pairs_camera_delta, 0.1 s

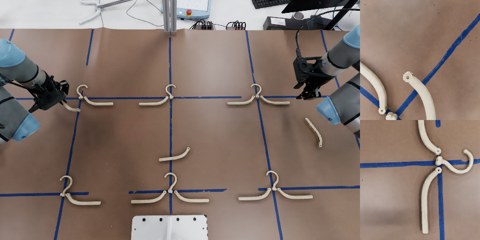R 479 -113 796, -2 36 93, 1 -93 36, 45. L -478 -77 799, -6 32 95, -75 61 -25, 11. Camera 798, 2 -36 -93

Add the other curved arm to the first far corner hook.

R: position x=+0 y=+0 z=+0 grip=-1 | L: position x=-14 y=-1 z=+7 rotation rx=+0.2 ry=-4.0 rz=-10.1 grip=-11
